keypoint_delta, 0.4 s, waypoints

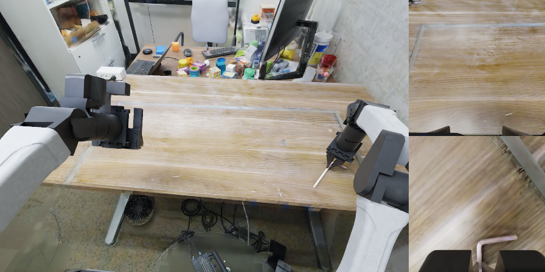R 435 611 425, 12 98 12, 69 0 -72, 4. L -217 422 377, 8 70 71, 99 -1 -11, 73. Camera 624, -1 72 69, 100 1 0

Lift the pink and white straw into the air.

R500500500503500497497500503 L500500500500500500500500500
